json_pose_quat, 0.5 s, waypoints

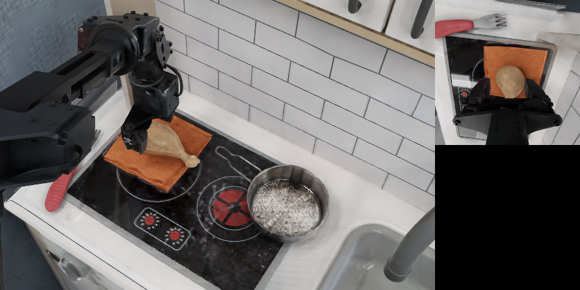R 347 144 55, -5 -1 -100, 99 15 -5, 55. Camera 43 -172 628, 47 33 -82, 58 -82 0
{"arm": {"position": [0.347, 0.144, 0.055], "rotation": [0.015, -0.651, -0.759, 0.020], "gripper": 0.055}}

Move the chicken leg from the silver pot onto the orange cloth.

{"arm": {"position": [0.351, 0.150, 0.106], "rotation": [0.006, -0.645, -0.764, 0.005], "gripper": 0.056}}
